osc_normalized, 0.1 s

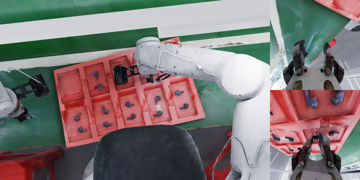R 421 -80 33, 1 0 -100, 100 3 1, 19. L 328 362 120, 0 0 -100, -91 -42 0, 59. Camera 163 -2 1221, 16 -2 -99, -12 -99 0

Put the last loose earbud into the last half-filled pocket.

[0.000, 0.002, -0.002, 0.003, -0.002, -0.003, 0.51, 0.000, 0.000, 0.000, 0.000, 0.000, 0.000, 0.01]
